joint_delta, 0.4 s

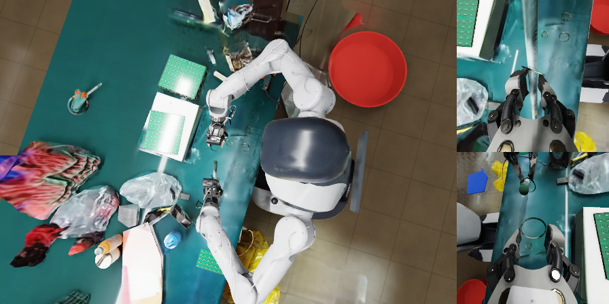R joints -39 -40 25 -101 -26 -42 37, 347 -40 203, -6 80 -60, 99 -3 -14, 50. L joints 25 -26 4 -104 47 -33 -4, 327 135 162, 6 -74 -67, -100 -8 0, 17. Camera 263 71 1505, 2 -7 -100, -99 -17 0

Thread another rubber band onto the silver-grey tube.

R503453509470525548495497 L500500500500500500500483
